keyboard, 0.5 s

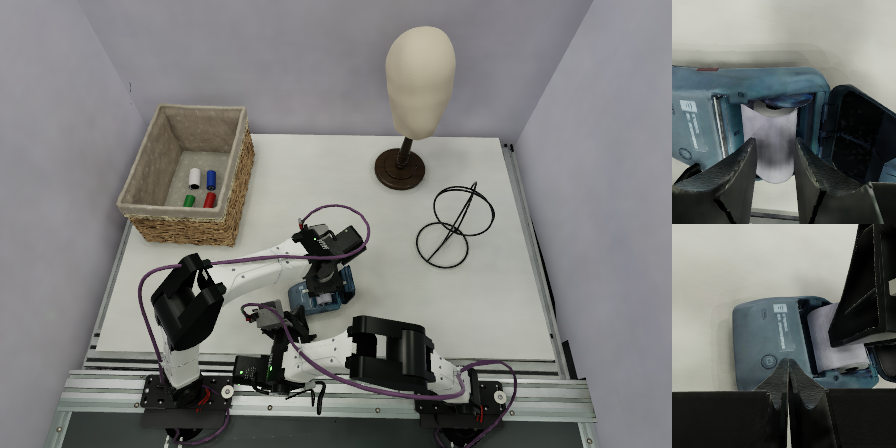R -83 934 319, 5 20 98, 90 -44 4, 0. L -26 933 366, -3 95 31, 98 -4 20, 25. Camera 991, 0 86 51, 100 0 0

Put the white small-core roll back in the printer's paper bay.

L> d1 f15 w2 x16
